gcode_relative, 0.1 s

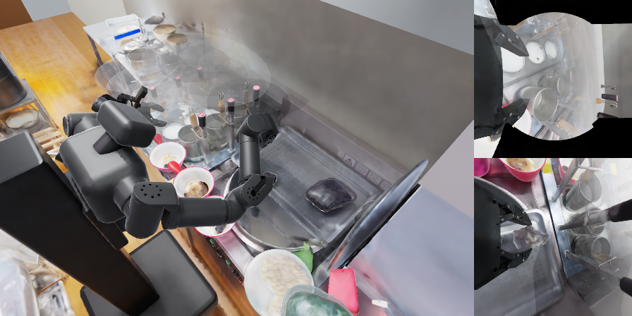R 577 -43 163, 12 38 -91, 96 -26 2, 63. L 373 429 144, 75 -32 -57, -40 -92 -1, 108. Camera -37 -647 1078, 42 51 -76, 77 -64 0

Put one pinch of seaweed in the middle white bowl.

T1 G91 G1 X-12.7 Y15.2 Z5.6 A-1.0 B-1.6 C6.4 S62.4
